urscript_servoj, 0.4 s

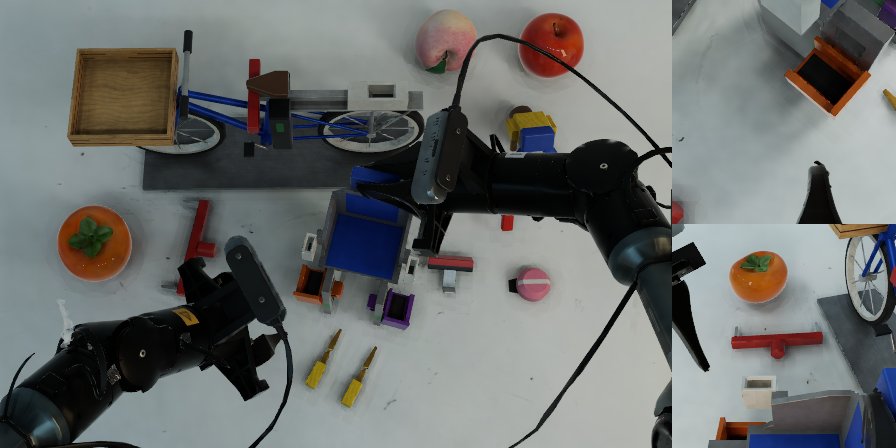R joints 10 113 -80 76 59 -112, 417 -38 180, 19 87 -45, 98 -21 0, 14. L joints -28 89 -47 -38 22 63, 296 71 97, 35 -46 -82, -86 -50 -8, 44. Camera 96 -8 934, 34 1 -94, 2 -100 0
servoj([0.1662, 1.9674, -1.4032, 1.3299, 1.0357, -1.9529]) # right
rq_move(220) # right
servoj([-0.4953, 1.5595, -0.8195, -0.6703, 0.3828, 1.0951]) # left
rq_move(143) # left

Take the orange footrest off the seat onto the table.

servoj([0.1653, 1.9718, -1.4149, 1.3131, 1.0231, -1.9256]) # right
rq_move(255) # right
servoj([-0.2626, 1.7114, -1.0444, -0.6235, 0.8223, 1.4529]) # left
rq_move(129) # left
